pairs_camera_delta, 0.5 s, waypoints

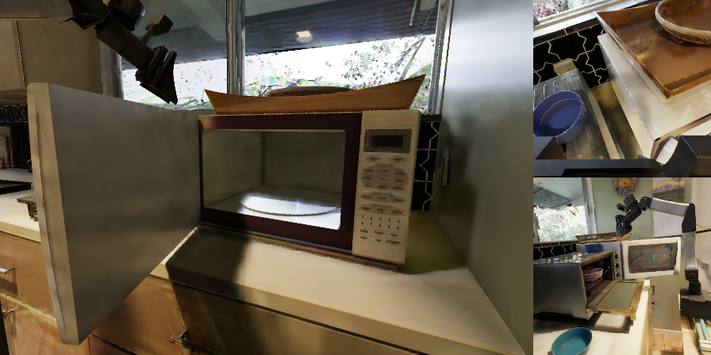R -255 -205 679, 58 40 71, 67 27 -69, 42. Camera 260, 1 -99 -17

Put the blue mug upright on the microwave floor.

position x=+20 y=-25 z=+97 rotation rx=+3.5 ry=-18.9 rz=-12.1 grip=+6
